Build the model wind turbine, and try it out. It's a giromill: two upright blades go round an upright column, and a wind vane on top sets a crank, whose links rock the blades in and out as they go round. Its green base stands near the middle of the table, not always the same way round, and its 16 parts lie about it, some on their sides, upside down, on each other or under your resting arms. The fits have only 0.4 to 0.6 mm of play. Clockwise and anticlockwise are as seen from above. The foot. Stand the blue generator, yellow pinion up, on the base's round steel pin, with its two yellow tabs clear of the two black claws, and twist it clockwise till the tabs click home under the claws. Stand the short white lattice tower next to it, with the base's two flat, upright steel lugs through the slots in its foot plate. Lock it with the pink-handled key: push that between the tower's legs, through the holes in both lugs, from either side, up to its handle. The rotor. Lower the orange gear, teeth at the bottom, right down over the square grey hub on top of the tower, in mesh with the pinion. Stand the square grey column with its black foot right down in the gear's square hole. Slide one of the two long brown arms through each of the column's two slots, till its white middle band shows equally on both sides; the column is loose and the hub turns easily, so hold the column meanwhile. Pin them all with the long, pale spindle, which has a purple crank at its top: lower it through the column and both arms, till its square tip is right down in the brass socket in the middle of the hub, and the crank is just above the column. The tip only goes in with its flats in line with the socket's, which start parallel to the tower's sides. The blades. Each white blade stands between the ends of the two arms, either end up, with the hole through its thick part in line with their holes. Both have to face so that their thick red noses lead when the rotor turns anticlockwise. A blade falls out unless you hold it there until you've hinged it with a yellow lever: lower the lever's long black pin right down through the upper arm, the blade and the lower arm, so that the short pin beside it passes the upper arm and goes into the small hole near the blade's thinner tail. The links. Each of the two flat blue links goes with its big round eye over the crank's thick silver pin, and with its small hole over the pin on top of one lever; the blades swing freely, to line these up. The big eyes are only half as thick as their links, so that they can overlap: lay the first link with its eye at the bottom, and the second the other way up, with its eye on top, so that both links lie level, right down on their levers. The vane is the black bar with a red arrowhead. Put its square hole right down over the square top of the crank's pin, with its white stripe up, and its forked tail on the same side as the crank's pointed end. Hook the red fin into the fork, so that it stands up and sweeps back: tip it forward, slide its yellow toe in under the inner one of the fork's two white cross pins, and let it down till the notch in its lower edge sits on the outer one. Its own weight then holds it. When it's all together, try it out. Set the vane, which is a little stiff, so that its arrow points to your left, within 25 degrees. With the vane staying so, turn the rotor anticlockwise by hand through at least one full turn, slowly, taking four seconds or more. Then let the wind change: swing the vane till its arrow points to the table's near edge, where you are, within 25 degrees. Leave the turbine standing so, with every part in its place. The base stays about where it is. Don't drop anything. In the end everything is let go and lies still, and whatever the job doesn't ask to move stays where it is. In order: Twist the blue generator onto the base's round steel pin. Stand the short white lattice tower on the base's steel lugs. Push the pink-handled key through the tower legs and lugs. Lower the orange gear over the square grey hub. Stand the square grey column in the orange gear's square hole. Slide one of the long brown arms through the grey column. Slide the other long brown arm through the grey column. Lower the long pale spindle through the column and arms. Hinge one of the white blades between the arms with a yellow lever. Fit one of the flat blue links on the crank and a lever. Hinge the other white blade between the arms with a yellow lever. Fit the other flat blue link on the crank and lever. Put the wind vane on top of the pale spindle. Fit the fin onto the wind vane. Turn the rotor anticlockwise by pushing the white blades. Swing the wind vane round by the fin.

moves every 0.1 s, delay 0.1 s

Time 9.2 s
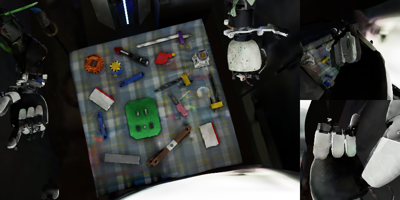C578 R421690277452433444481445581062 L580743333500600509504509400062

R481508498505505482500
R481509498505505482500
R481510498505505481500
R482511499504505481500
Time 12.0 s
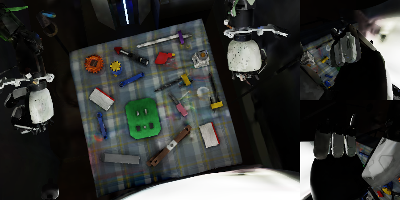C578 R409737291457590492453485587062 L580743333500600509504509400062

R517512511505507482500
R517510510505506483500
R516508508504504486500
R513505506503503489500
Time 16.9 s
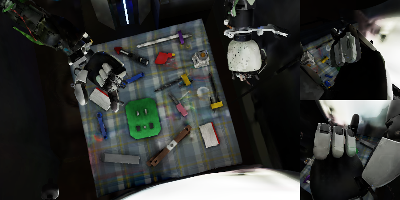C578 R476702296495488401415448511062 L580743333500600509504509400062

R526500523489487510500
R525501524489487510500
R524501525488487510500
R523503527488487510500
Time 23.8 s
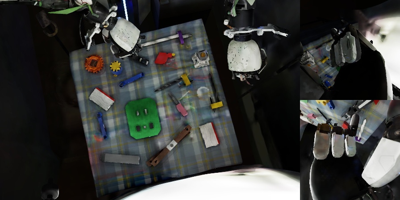C578 R479766353505596526411492544062 L580743333500600509504509400061

R495494476481496505500
R495493476481497505500
R498496487490498503500
R498496489491498502500
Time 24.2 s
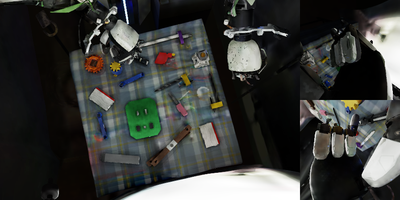C578 R477763345498600503409497541062 L580743333500600509504509400061

R497494486489498503500
R497493485488498503500
R499496492494499502500
R498493489490498503500
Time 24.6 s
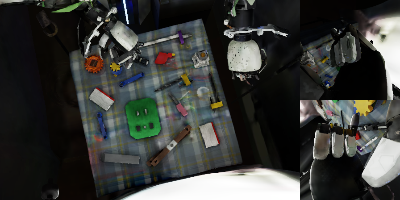C578 R477761340494599490408499539062 L580743333500600509504509400061

R497488482484497504500
R498491487489499502500
R499498496
hold
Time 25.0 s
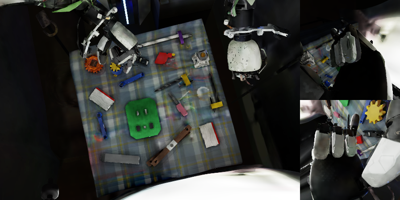C578 R476757336492597476407501537062 L580743333500600509504509400061

hold
R499507499
R499512499
R500515500
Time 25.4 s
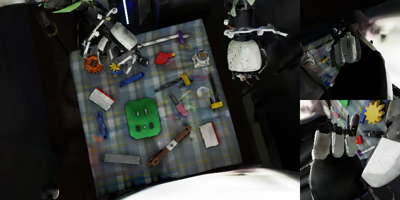C578 R476759336492597476407501537062 L580743333500600509504509400061

R500513500
R501510501
R501506500
R501506500
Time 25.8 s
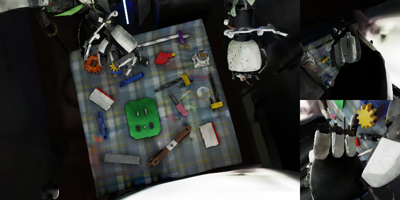C578 R476763336491597476407501537062 L580743333500600509504509400061

R500507500
R500508500
R500508500
R500505500
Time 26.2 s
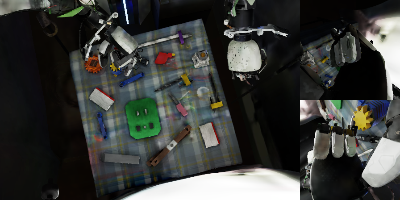C578 R476766336491597476407501537062 L580743333500600509504509400061

R500502500
hold
hold
hold
R500500499500500500478
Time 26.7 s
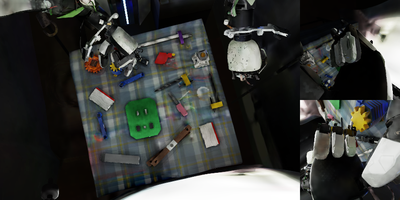C578 R476767336491597476407501537062 L580743333500600509504509400061

R500500499500500500478
R500500499500500501486
R500500500500500501495
hold
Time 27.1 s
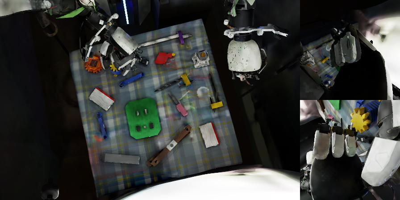C578 R475767336490597476407500537042 L580743333500600509504509400061

hold
hold
R500500500500500500492
R500500500500500500492
R500500500500500500494
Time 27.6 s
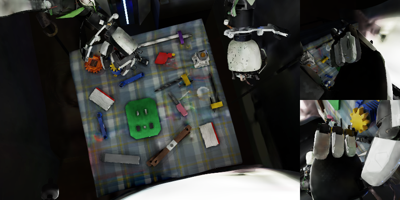C578 R475767336490597477407500537036 L580743333500600509504509400061

hold
hold
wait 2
R500500500500500500486
R500500500500500500486
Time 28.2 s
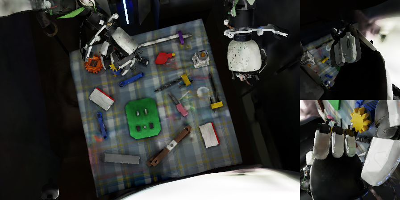C578 R475767336490597477407500537035 L580743333500600509504509400061

R500500500500500500489
R500500500500500500489
R500500500500500500489
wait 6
R500485500
R500470500
R507467488
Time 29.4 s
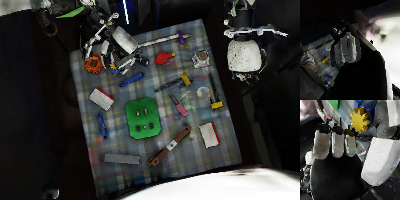C578 R476763337490597478407498536035 L580743333500600509504509400061

R510473474
R512478467
R513483464
R515488463
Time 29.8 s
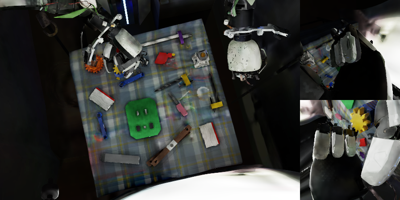C578 R480755328490597477407498536035 L580743333500600509504509400061

R516492463
R512494475
R514496476
R516497471500499499490
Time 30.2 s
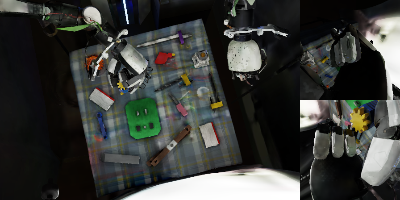C578 R484753316489597477407499538035 L580743333500600509504509400061

R518496465
R513497475
R513499475
R516500471
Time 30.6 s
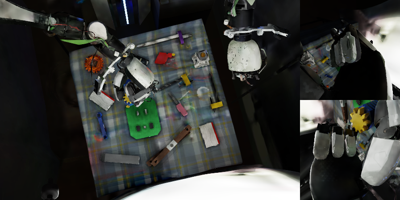C578 R489752304490597477407499537035 L580743333500600509504509400061

R518500468
R513499475
R511503481500499499490
R511505484
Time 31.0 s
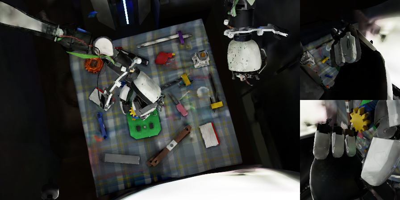C578 R494752295490597477407499537035 L580743333500600509504509400061

R510506485
R507505487
R506505490
R505504492
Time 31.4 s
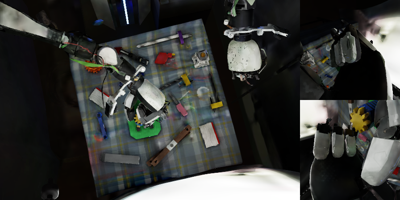C578 R497754289491597477407500536035 L580743333500600509504509400061

R504503493
R504503493
R504503493
R503503493
